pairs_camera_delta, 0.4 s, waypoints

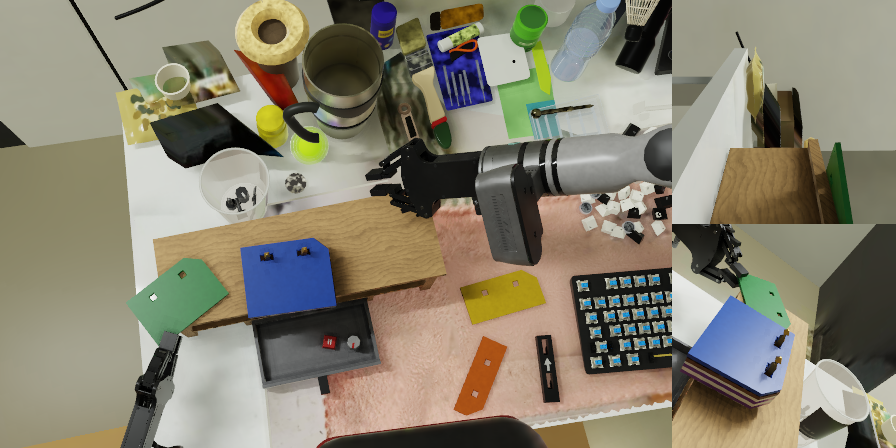R 52 -49 859, -81 4 58, -29 -89 -36, 15. L -199 144 890, 26 -93 25, -1 -26 -96, 15. Camera 989, 0 -27 -96

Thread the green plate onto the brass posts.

R: position x=+0 y=+0 z=+0 rotation rx=+0.0 ry=-0.1 rz=-0.1 grip=+1 | L: position x=-10 y=-3 z=+1 rotation rx=-0.1 ry=-0.4 rz=+0.0 grip=+1
